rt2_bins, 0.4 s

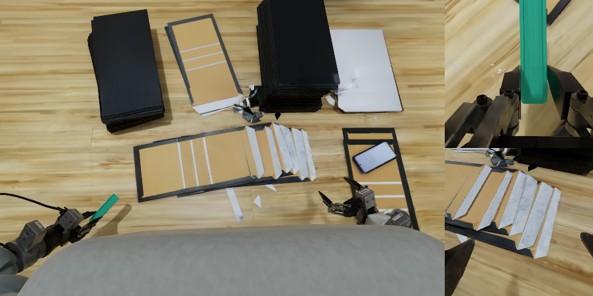R 203 -366 161, 73 33 -60, 41 -91 0, 101. L 133 404 118, 39 -34 -85, -66 -75 -1, 25. Camera 96 24 946, 30 -4 -95, -4 -100 3

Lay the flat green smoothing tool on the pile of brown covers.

0 121 156 129 128 128 166 1 123 91 131 128 127 90 255
